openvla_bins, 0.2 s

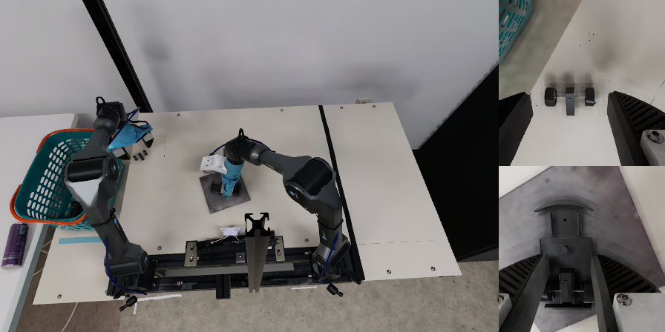R -79 72 994, -21 51 84, 15 -83 54, 40. L -418 -58 1048, -5 41 91, 81 -51 28, 68. Camera 1061, -1 -50 -86

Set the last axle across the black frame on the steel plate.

128 127 128 127 128 129 102 129 133 135 123 129 127 183
